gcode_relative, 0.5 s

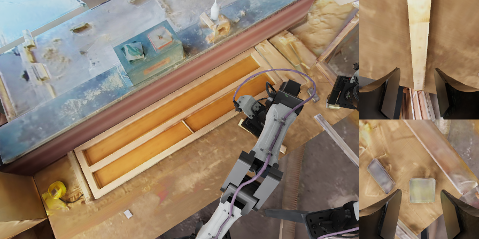R 405 -375 55, 60 -26 -76, -40 -92 0, 58. L 334 -68 54, 14 14 -98, 68 -73 -1, 53. Camera 135 205 899, 34 1 -94, -18 -98 -8

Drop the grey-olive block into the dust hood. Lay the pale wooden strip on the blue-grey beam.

T1 G91 G1 X-0.7 Y-1.2 Z-16.8 A0.0 B0.2 C-0.2 S57.8
T2 G91 G1 X0.2 Y0.1 Z-17.1 A0.0 B0.0 C0.0 S52.0
